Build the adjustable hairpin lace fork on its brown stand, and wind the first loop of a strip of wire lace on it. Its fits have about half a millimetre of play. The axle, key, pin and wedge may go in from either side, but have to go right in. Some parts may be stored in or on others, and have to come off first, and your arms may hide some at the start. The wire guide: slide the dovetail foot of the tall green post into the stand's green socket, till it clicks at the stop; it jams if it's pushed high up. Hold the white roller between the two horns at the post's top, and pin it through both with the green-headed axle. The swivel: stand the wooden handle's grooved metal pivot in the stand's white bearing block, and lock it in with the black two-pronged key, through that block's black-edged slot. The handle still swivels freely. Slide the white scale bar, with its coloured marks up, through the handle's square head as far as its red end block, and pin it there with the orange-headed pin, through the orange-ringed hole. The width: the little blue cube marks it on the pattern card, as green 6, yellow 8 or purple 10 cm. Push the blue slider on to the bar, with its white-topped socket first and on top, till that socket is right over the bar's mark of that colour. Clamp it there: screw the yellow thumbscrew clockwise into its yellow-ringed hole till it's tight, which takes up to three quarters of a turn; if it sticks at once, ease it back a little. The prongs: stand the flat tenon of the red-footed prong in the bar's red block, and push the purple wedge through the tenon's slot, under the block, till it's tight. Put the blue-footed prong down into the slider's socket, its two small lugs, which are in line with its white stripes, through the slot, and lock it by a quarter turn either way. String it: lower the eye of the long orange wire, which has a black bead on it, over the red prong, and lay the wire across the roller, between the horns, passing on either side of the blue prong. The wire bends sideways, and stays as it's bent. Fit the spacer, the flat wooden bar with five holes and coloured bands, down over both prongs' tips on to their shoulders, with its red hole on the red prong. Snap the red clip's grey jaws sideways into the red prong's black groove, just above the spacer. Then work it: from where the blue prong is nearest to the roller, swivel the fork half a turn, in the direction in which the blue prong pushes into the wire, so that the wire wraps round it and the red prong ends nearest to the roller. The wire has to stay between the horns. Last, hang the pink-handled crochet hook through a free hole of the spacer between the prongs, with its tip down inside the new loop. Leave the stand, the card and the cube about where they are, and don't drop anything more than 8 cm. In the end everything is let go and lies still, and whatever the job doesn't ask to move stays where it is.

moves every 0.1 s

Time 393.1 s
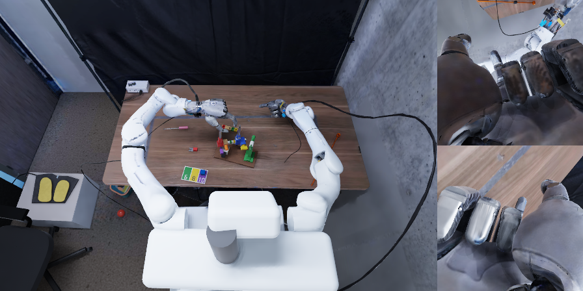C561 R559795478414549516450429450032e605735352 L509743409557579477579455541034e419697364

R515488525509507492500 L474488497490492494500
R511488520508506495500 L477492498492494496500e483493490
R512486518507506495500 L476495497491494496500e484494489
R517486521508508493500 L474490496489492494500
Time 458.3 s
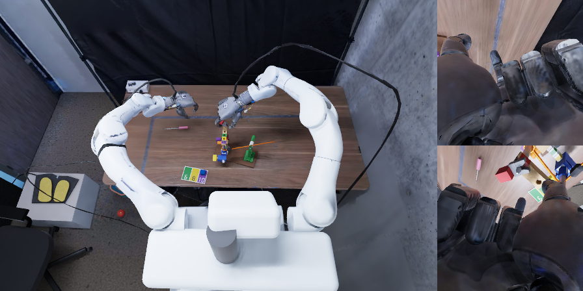C561 R505756420497600503598504482034e579668368 L458772450498599517556487582034e408675354

R499503499 L483525511497486498500
L487521507497489499500
L488524505497489499500
L485527509498486498500
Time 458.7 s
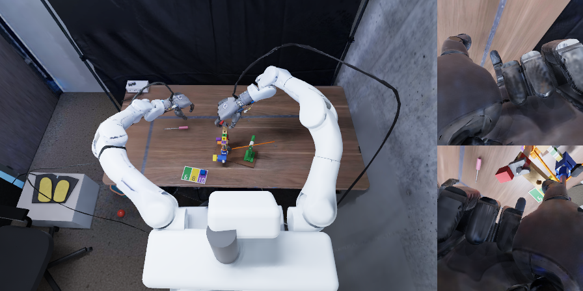C561 R504757420497600503598504482034e579668369 L452780455498599514540488591034e406680354

L487524505498490499500
L489526503497490499500
L487528508497486498500
L490524504497489499500
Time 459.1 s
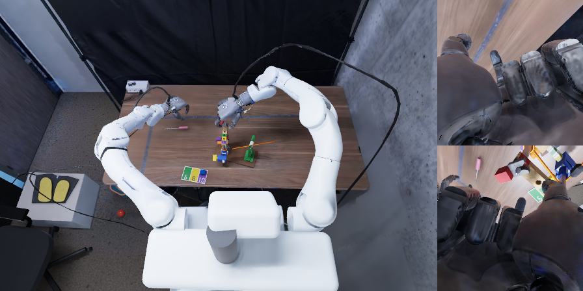C561 R504757420497600503598504482034e579668369 L446789459498599511523490597034e406685355

L492528502497490499500
L491530507498487499500
L493526504498490500500
L496525501497491499500e501517502
